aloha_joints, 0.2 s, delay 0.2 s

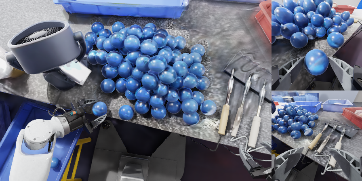R joints -131 -76 150 -122 10 29 72, 251 -400 119, 74 34 -58, 39 -92 -4, 79. L joints 125 -72 -109 -123 5 21 -58, 306 189 32, 56 -58 -59, -72 -70 0, 64. Camera 198 8 771, 28 6 -96, 17 -99 -1
[2.185, -1.260, -1.902, -2.140, 0.092, 0.373, -1.013, 0.81, -2.282, -1.323, 2.616, -2.122, 0.174, 0.504, 1.259, 1.00]

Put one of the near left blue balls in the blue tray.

[2.215, -1.262, -1.954, -2.157, 0.054, 0.354, -1.043, 0.66, -2.282, -1.323, 2.616, -2.122, 0.174, 0.504, 1.259, 1.00]
